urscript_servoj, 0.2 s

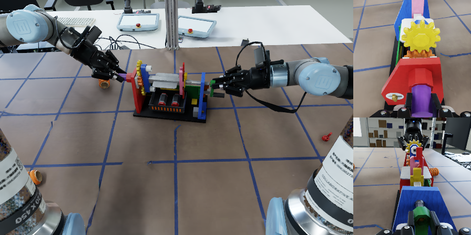R joints 70 -72 124 -115 -18 -123, 529 -150 153, 18 94 -28, 98 -17 7, 24. L joints -76 -114 -97 -83 46 -235, 584 188 155, -11 -74 -66, -98 18 -4, 27. Camera -16 -11 612, 65 0 -76, -2 -100 -2
servoj([1.2283, -1.2590, 2.1594, -2.0138, -0.3186, -2.1414]) # right
rq_move(186) # right
servoj([-1.3316, -1.9828, -1.6960, -1.4406, 0.8026, -4.0960]) # left
rq_move(177) # left

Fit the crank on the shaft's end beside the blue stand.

servoj([1.2363, -1.2596, 2.1642, -2.0536, -0.3221, -2.1066]) # right
rq_move(255) # right
rq_move(255) # left
